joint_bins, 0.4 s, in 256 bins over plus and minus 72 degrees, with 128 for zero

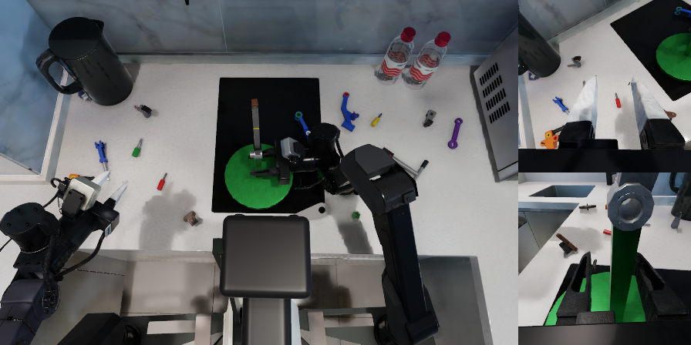R joints 21 131 -61 -64 70 -22, 378 -11 111, -4 100 0, 100 4 0, 35. L joints -1 52 -34 -9 -19 24, 292 268 282, 84 -35 -42, -47 -85 -23, 29. Camera 74 -20 929, 32 0 -95, -4 -100 -1

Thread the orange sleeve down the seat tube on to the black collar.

123 125 132 129 133 126 88 143 175 78 174 135 192 73
